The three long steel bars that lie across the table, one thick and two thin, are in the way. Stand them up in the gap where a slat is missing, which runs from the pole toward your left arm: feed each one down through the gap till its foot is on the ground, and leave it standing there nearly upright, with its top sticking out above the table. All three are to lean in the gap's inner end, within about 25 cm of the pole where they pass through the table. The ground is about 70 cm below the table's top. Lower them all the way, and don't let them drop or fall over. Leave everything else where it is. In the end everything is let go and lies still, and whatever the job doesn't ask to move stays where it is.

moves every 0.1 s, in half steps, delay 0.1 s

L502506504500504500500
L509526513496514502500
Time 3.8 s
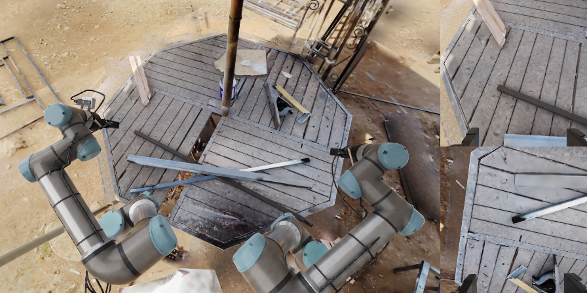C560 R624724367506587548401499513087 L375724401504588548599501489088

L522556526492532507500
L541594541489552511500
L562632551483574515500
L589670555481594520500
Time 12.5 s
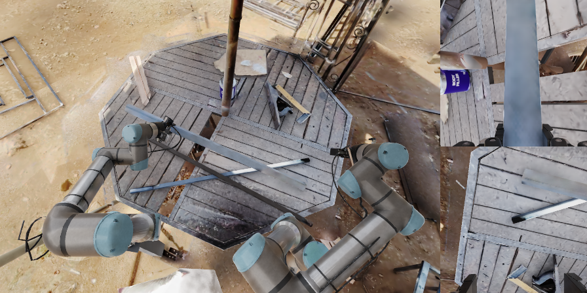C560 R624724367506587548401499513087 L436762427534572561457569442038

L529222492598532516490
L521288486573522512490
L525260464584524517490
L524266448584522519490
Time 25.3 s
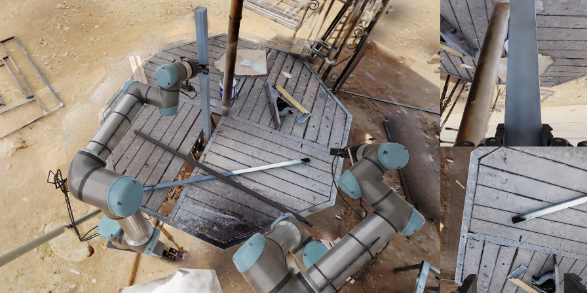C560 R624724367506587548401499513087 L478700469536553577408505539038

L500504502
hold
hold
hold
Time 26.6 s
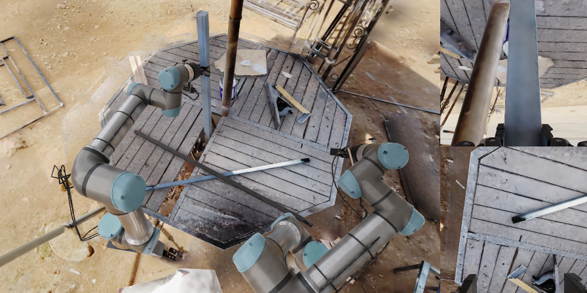C560 R624724367506587548401499513087 L480709474536553577408505539038

L529702566
L529730560
L526754548
L521706534
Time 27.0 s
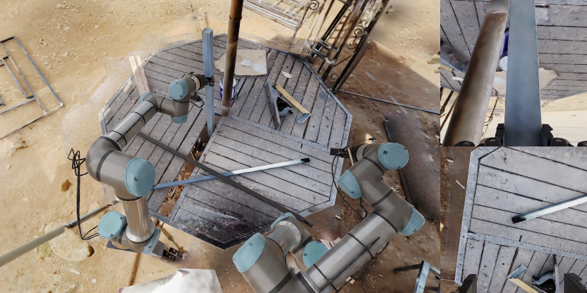C560 R624724367506587548401499513087 L484735483536553577408505539038

L518736523
L513750509500500498490
L508700503
L503714492
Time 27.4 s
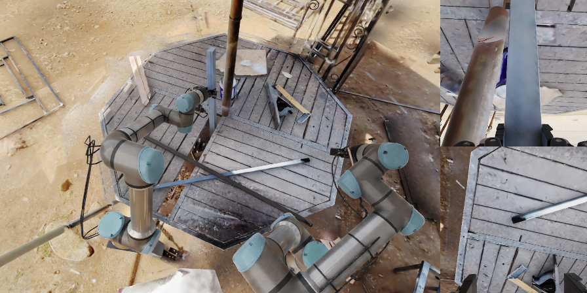C560 R624724367506587548401499513087 L486763487536553577408506539038

L500710480
L498706470
L495686466
L495644468
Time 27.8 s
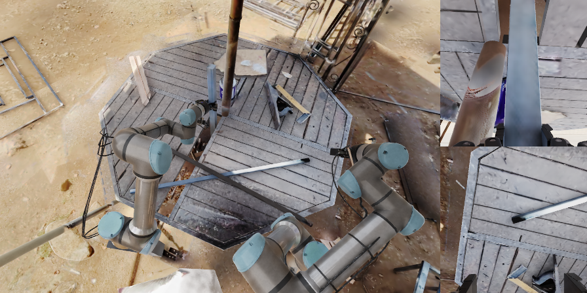C560 R624724367506587548401499513087 L486788486536553577408506539038

L496596476
L497556484
L499530490
L500516494
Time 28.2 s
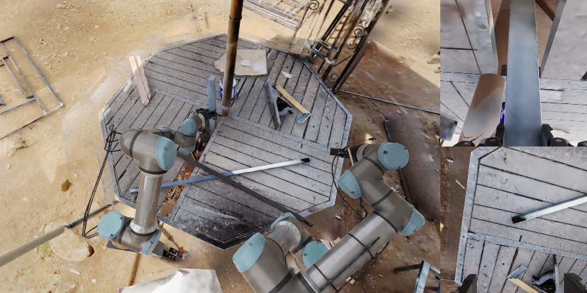C560 R624724367506587548401499513087 L485802483536553577408506539038

L500508496
hold
hold
L502496502
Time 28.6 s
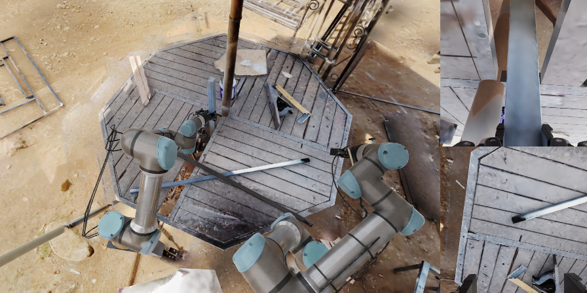C560 R624724367506587548401499513087 L485804482536553577408506539038

L502494502
L502494502
L500494502
L500494502
L500494502
